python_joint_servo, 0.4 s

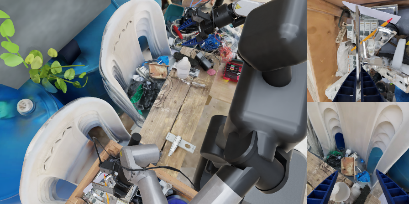R joints 30 -47 -18 -119 89 -40 39, 337 -334 247, 74 41 -54, 48 -87 0, 81. L joints -38 69 -55 -108 40 89 44, 347 411 161, 16 46 -87, -6 -88 -47, 7. Camera 196 433 1295, 14 -36 -92, -94 -35 0
right.servo_j([0.520, -0.817, -0.321, -2.073, 1.550, -0.700, 0.688])
right.gripper.move(0.081)
left.servo_j([-0.669, 1.200, -0.964, -1.891, 0.699, 1.561, 0.769])
left.gripper.move(0.007)

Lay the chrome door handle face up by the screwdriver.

right.servo_j([0.536, -0.829, -0.315, -2.149, 1.576, -0.701, 0.745])
right.gripper.move(0.080)
left.servo_j([-0.689, 1.219, -0.945, -1.927, 0.726, 1.596, 0.764])
left.gripper.move(0.000)
